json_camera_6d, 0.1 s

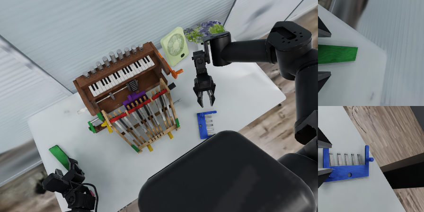R 220 -13 797, 25 86 44, -96 15 25, 33. L -411 260 750, -65 -39 65, 66 -72 23, 55. Camera 848, 0 -31 -95
{"right": {"position": [0.220, -0.013, 0.797], "rotation": [-0.145, 0.482, -0.864, -0.957, 0.155, 0.247], "gripper": 0.033}, "left": {"position": [-0.411, 0.260, 0.750], "rotation": [-0.380, -0.576, -0.724, 0.658, -0.718, 0.226], "gripper": 0.055}}

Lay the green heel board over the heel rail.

{"right": {"position": [0.220, -0.013, 0.797], "rotation": [-0.144, 0.482, -0.864, -0.957, 0.156, 0.246], "gripper": 0.034}, "left": {"position": [-0.417, 0.257, 0.763], "rotation": [-0.383, -0.578, -0.720, 0.658, -0.718, 0.227], "gripper": 0.056}}
